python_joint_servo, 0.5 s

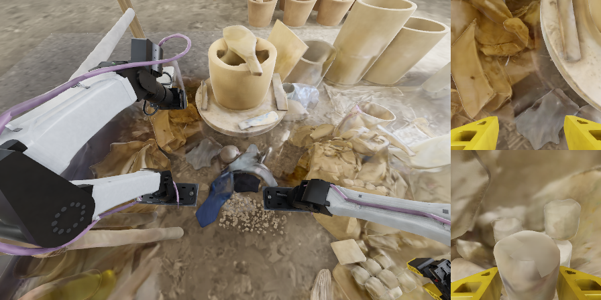R joints -119 134 91 -48 0 -53, -204 -591 137, 0 1 -100, -91 -41 -1, 40. L joints -5 65 51 -42 -5 -7, 293 212 350, 57 3 -82, 6 -100 1, 50. Camera -97 -8 737, 46 5 -89, 5 -100 -3
right.servo_j([-2.076, 2.331, 1.586, -0.837, 0.009, -0.924])
right.gripper.move(0.040)
left.servo_j([-0.092, 1.128, 0.893, -0.738, -0.079, -0.126])
left.gripper.move(0.050)

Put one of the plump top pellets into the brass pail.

right.servo_j([-1.963, 2.023, 1.387, -0.888, -0.071, -0.853])
right.gripper.move(0.039)
